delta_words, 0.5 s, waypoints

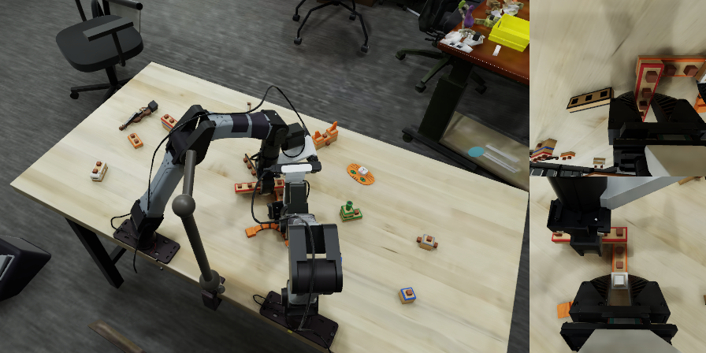R 63 1032 721, -12 70 71, 99 3 14, 31. L -2 1041 803, -12 99 -4, 13 -2 -99, 31. Camera 1064, 0 78 63, 100 0 0

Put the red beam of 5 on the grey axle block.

R right 1 down 1 tipaway 0 open 20 L right 2 up 9 away 1 tipaway 0 open 20
